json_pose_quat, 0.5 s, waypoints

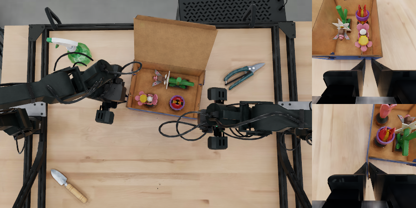R 21 -145 80, 1 44 -90, 100 -1 1, 3. L 90 125 79, -11 -56 -82, -99 15 3, 13. Camera -1 -3 847, 9 2 -100, 0 -100 -2
{"right": {"position": [0.021, -0.145, 0.080], "rotation": [0.156, -0.693, -0.685, -0.163], "gripper": 0.003}, "left": {"position": [0.090, 0.125, 0.079], "rotation": [0.235, 0.625, -0.720, 0.186], "gripper": 0.013}}

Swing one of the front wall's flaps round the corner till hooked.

{"right": {"position": [0.021, -0.146, 0.080], "rotation": [0.154, -0.693, -0.686, -0.161], "gripper": 0.013}, "left": {"position": [0.090, 0.123, 0.078], "rotation": [0.235, 0.625, -0.720, 0.188]}}
